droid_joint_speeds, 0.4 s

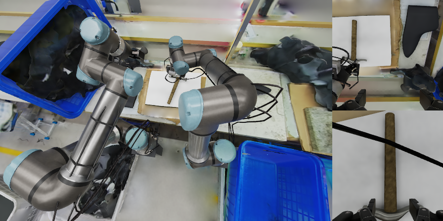R joints 109 -73 104 -120 -90 31, 482 72 106, -1 -1 -100, 21 98 -1, 59. L joints 71 -126 112 -102 -83 -16, 372 279 412, 45 -1 -89, 2 100 0, 88. Camera -93 -3 981, 33 12 -94, 14 -99 -8

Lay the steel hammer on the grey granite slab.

[0.00, -0.05, -0.08, 0.13, 0.00, 0.00, 0.32, 0.00, 0.00, 0.00, 0.00, 0.00, 0.00, 0.00]
